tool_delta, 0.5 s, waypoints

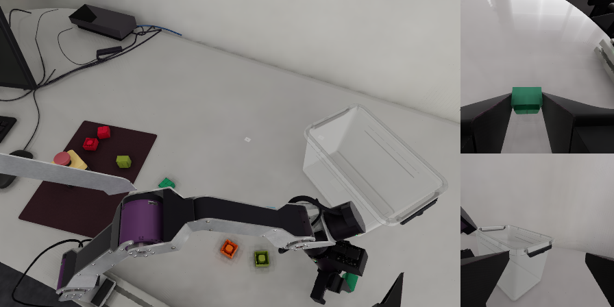R 323 507 71, 43 1 90, 90 -12 -42, 89. L 251 655 112, 60 72 -35, -50 0 -86, 31. Camera 729, 0 83 56, 100 0 0

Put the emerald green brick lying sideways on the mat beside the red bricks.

L378487376544501455469
